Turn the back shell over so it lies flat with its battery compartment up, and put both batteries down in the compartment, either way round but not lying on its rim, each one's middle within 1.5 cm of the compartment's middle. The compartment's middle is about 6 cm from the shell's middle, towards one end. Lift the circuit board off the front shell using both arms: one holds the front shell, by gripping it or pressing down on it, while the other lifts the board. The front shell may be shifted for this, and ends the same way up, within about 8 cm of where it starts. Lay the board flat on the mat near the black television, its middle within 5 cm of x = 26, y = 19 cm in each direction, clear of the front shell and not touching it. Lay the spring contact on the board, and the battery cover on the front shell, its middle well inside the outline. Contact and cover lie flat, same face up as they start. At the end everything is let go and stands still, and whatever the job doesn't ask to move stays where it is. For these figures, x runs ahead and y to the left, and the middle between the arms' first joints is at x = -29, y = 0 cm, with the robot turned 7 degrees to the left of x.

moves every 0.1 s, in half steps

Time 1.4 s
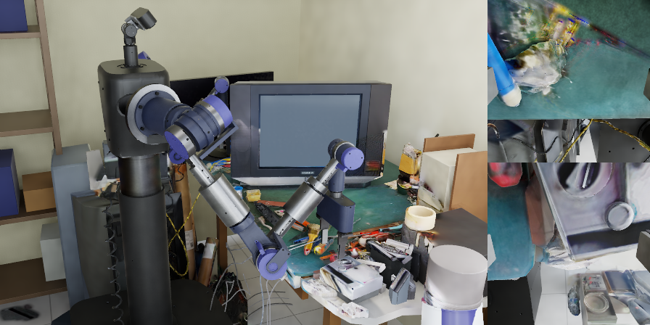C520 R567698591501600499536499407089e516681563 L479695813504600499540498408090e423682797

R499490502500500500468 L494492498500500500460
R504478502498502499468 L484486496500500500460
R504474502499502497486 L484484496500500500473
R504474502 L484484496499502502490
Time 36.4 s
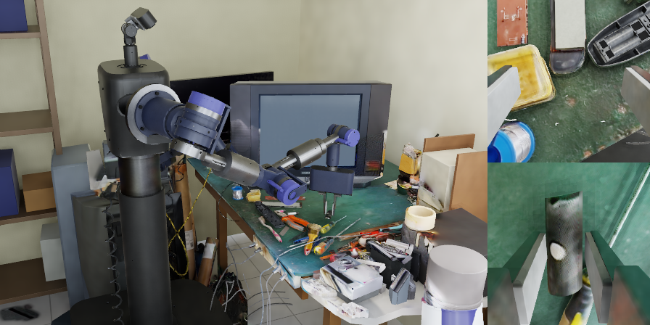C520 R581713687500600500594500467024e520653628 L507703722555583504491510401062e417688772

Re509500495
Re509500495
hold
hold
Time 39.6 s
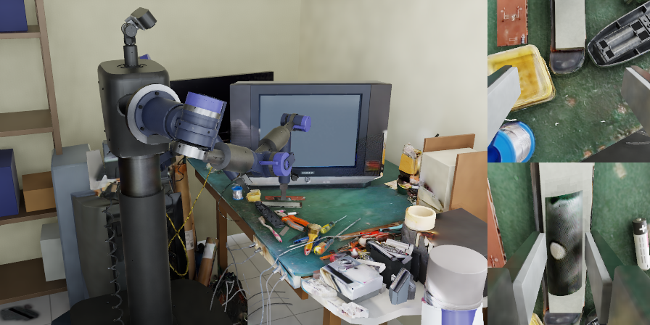C520 R540713721500600500495500400024e510646641 L507703722555583504491510401062e417688772

R494500504500506500500e497500501
Re498500499
hold
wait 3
R500512500
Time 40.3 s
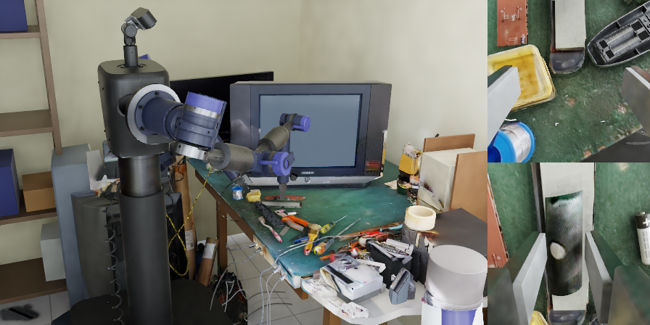C520 R539713721500600500492500400024e509646641 L507703722555583504491510401062e417688772

R501522498
R499518497
R498512499
R500514500
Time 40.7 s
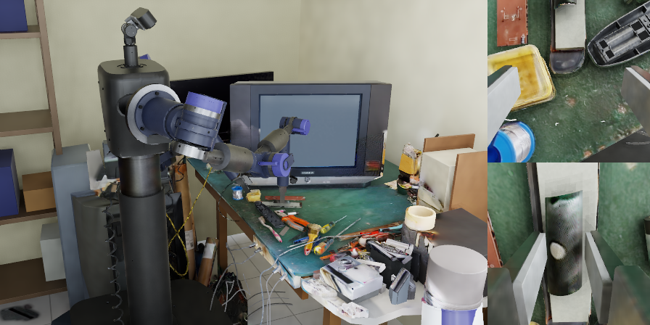C520 R539716721500600500492500400024e509647641 L507703722555583504491510401062e417688772

R500512500
R500508500
R500504500500500500514
R500500500500500500508
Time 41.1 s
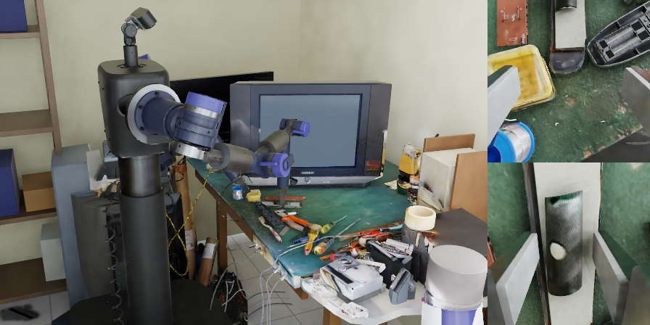C520 R539718721500600500492500400033e509647641 L507703722555583504491510401062e417688772

hold
hold
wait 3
R500488500
R500478500
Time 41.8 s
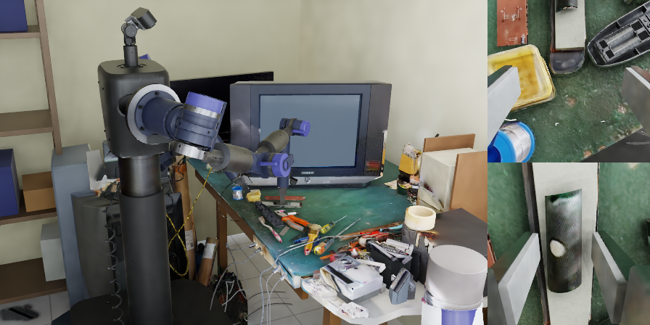C520 R539717721500600500492500400032e509647641 L507703722555583504491510401062e417688772

R500484500
R500482500500500500537
R500474500500500500537
R500472500500500500519
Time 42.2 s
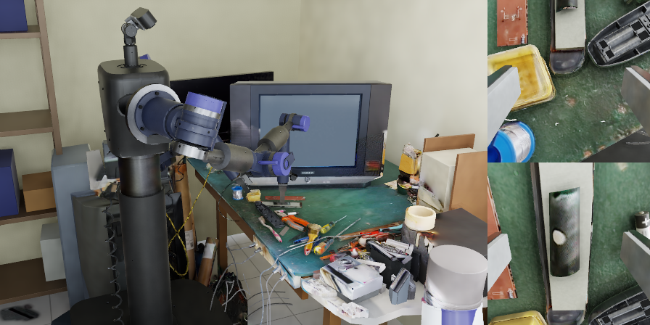C520 R539713721500600500492500400069e509646641 L507703722555583504491510401062e417688772

R500478500
R500490500
hold
hold
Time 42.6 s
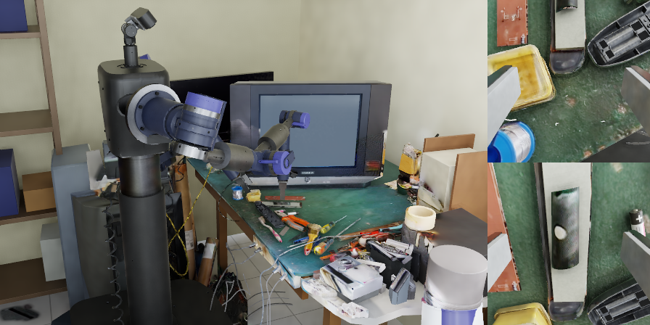C520 R539710721500600500492500400069e510646641 L507703722555583504491510401062e417688772

hold
R497498501501500503500e501502498
R491496505506496507500e505506493
R488490508514492514500e511514485
R485482511520488521500e513518479
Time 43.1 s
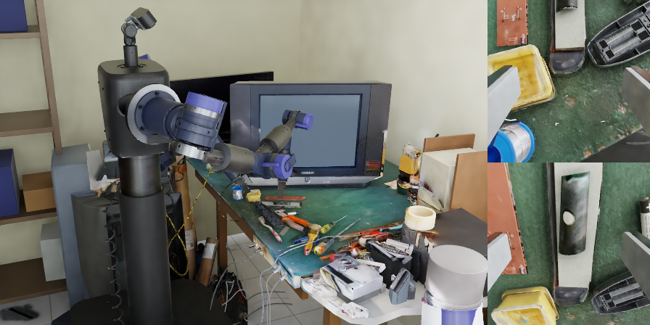C520 R536708723492599507496507400069e511648639 L507703722555583504491510401062e417688772

R482474512524484525500e517520474
R482462512532482528500e520524467
R490446509539480527500e523530460
R500430504546478525500e523532453
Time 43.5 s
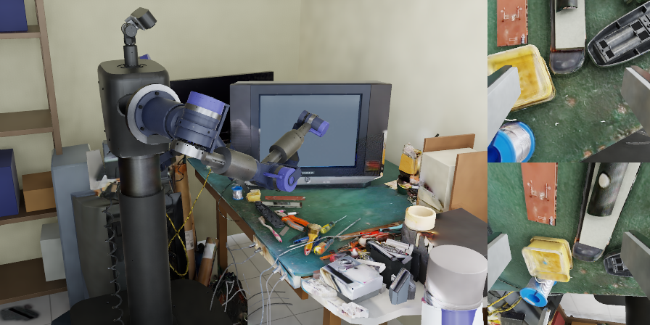C520 R533700726473593526507528404069e515652633 L507703722555583504491510401062e417688772

R513414495554476522500e524534447
R525400482560476516500e524538441
R536388465563478509500e524538436
R545378447566482501500e521538433
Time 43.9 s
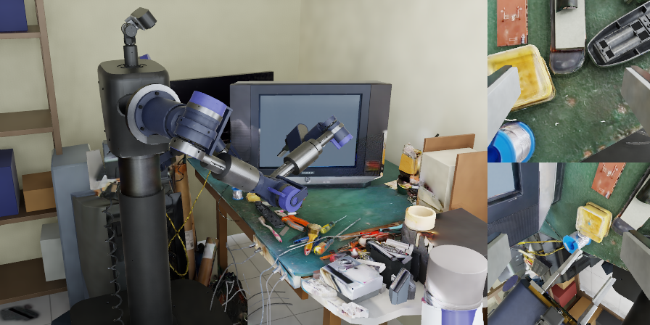C520 R539674721454566559519573434069e521661619 L507703722555583504491510401062e417688772

R551374428569484494500e518536430
R552372409569484485500e519534428
R548374392567488478500e518530425
R540378380565490473500e513528425
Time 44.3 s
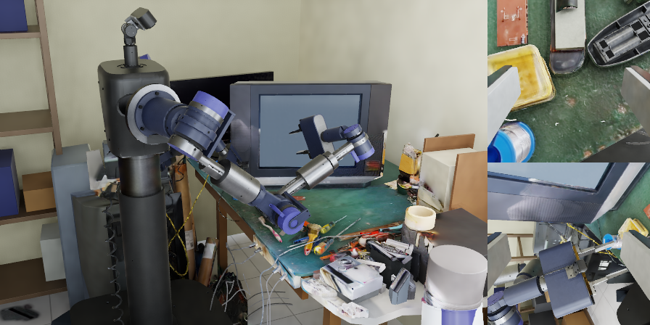C520 R549646700452534581537591483069e524668604 L507703722555583504491510401062e417688772

R531386372560492468500e512524427
R521396370556494464500e512520429
R508408374550494462500e508516432
R496420382544496462500e505514439
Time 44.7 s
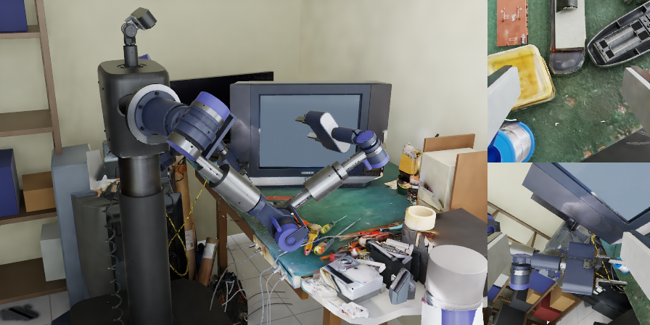C520 R552626677453514587558580518069e526671591 L507703722555583504491510401062e417688772

R490434392538498466500e503512445
R486448408532498470500e502508453
R485460427524498473500e502504462
R487472447516498481500e502502473
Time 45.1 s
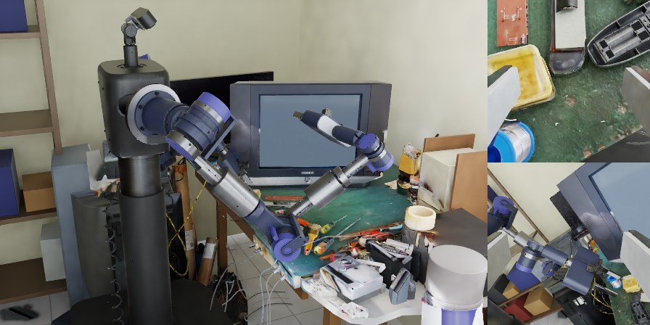C520 R549613656453503588575555538069e527673580 L507703722555583504491510401062e417688772

R492484471508498490500e502500486
R497494490e500500494
R500498496
hold
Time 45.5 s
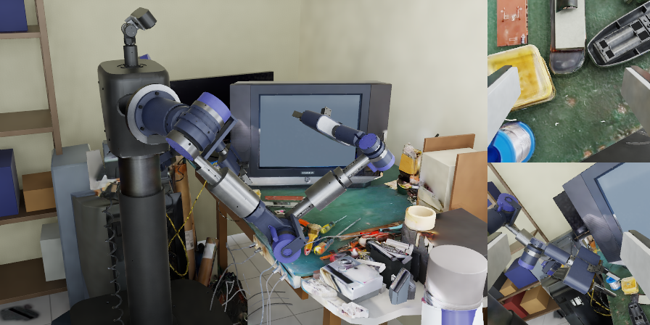C520 R548612653453502588576552539069e527673578 L507703722555583504491510401062e417688772

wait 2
L502500501502500501500e504498495
L509506499507506505500e515496491
L519512497511512509500e527492487
L528514494514518512500e538488481
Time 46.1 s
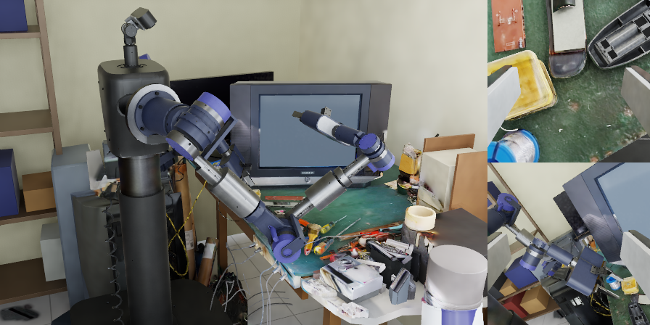C520 R548612653453502588576552539069e527673578 L509705721552585505484516403062e420686769

L536518491517524516500e547484476
L539518490518526520500e554478473
L538516485517530522500e560474468
L536512480516536524500e561470467
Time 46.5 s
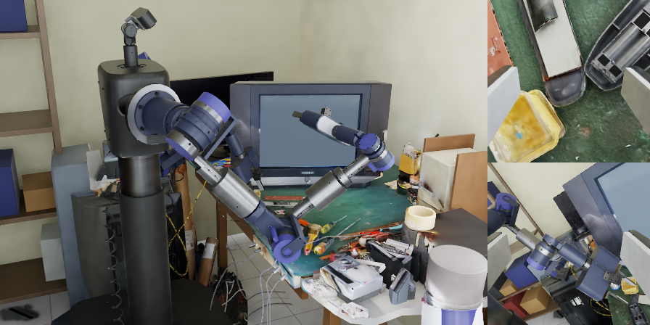C520 R548612653453502588576552539069e527673578 L517709719539592507459524412062e432682763

L533510477513538527500e563466463
L528504473510540528500e563462463
L524500469508542527500e561458462
L518494466505540526500e554458462
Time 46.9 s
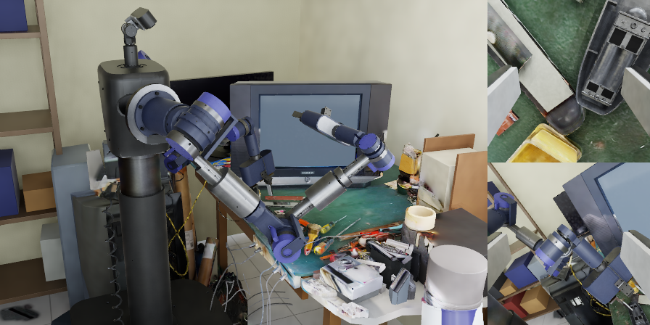C520 R548612653453502588576552539069e527673578 L521711714523597505432520430062e443675756

L510490465501538524500e549458466
L505490465499536523500e543460468
L501488470498532521500e537464472
L498486473498528516500e529470477
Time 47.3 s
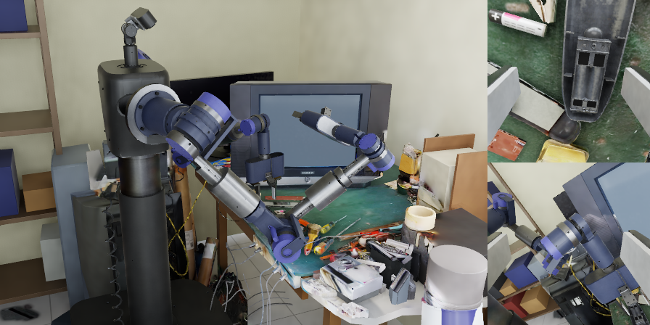C520 R548612653453502588576552539069e527673578 L522710707506600501413506452062e453666750

L498490480497520512500e520478482
L499494487498510506500e511486489
L500496496e504494495
hold
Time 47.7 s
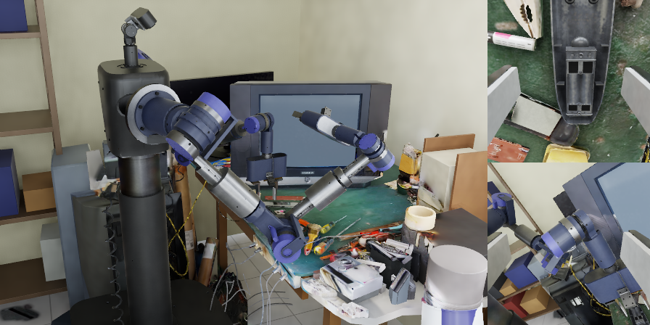C520 R548612653453502588576552539069e527673578 L522708704501600499408500460062e455663747

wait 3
L495510502
L490522504
L489526506500498500500e500508532
L488526508e505504541
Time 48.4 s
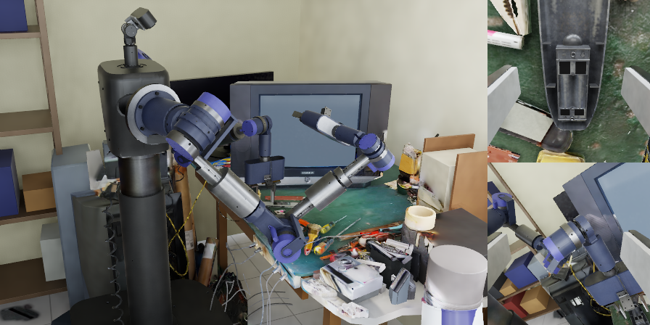C520 R548612653453502588576552539069e527673578 L520712705500600499408500460062e454665751

L493516508
L497518503
L498524499e507496525
L500528500e511494531
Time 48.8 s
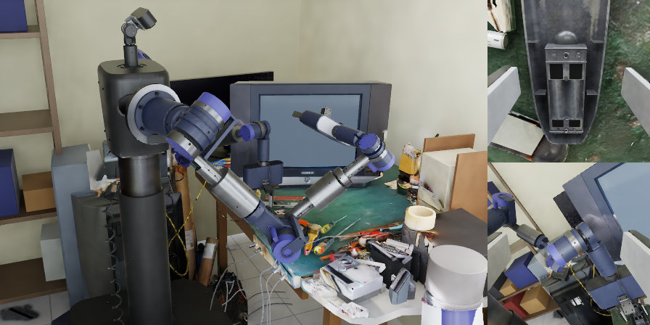C520 R548612653453502588576552539069e527673578 L519717705500600499408500460062e454666755

L501522503
L500512500
L500508500
L500506500e514488523
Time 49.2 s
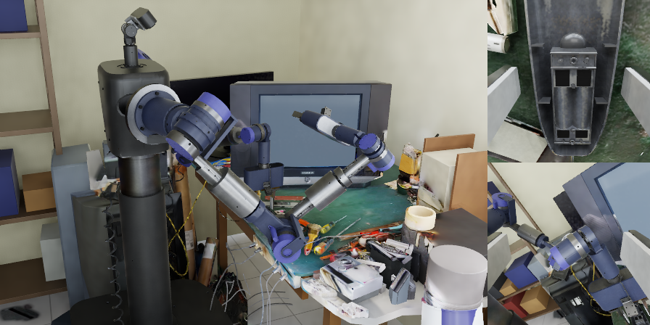C520 R548612653453502588576552539069e527673578 L519719705500600499408500460062e455665758

L500504500e519484527
L502502505502500501495
L501500503502498501495
L500500500500500500490
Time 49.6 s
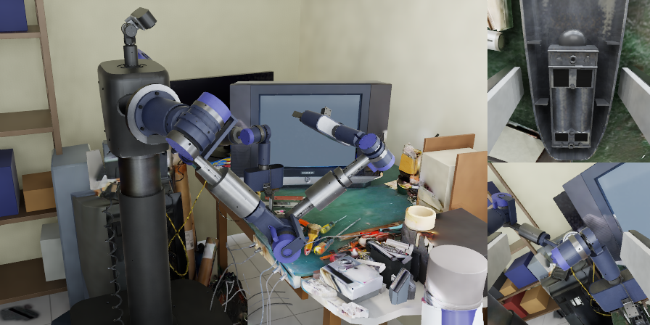C520 R548612653453502588576552539069e527673578 L519720705500600500409500459055e457664761

L500500500500500500490
L500500500500500500490
L500500500500500500490
L500500500500500500490
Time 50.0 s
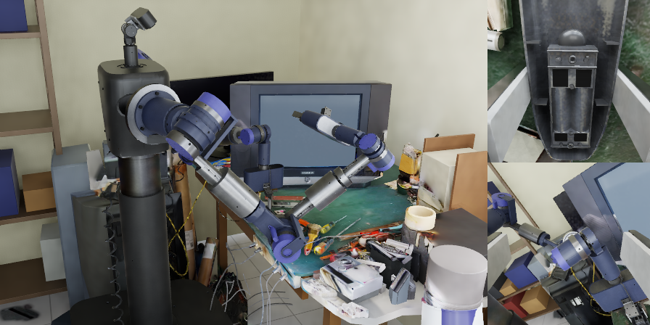C520 R548612653453502588576552539069e527673578 L519720705500600500409500459046e457664761

L500500500500500500495
L500500500500500500495
L500492500500500500495
L500484500500500500505
